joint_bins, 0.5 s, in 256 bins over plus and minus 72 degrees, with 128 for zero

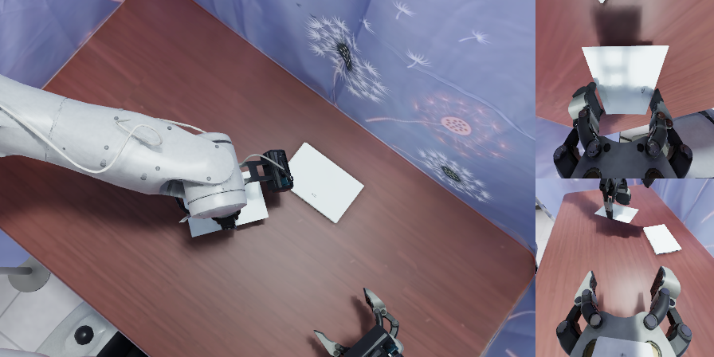R joints -22 -19 -19 -89 -53 -30 -37, 340 -202 105, 24 91 -34, 97 -26 -1, 100. L joints 13 -68 6 -87 12 27 -72, 377 66 71, 1 1 -100, -64 -77 -1, 84. Camera 311 -64 956, 16 10 -98, 58 -81 1

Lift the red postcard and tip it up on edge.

128 123 128 130 126 126 127 223 132 142 124 113 127 119 141 163
